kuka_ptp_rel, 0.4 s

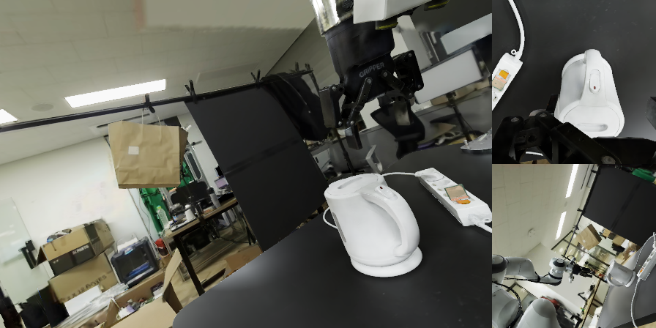R joints 41 1 -18 -132 -14 143 51, 522 203 266, 23 -7 -97, 29 96 0, 88. Camera 312 515 318, 93 -38 -1, -35 -84 -42

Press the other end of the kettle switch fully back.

PTP_REL {A1 -0.01, A2 0.01, A3 -0.03, A4 0.06, A5 0.03, A6 -0.06, A7 -0.07}
GRIP(88.4)
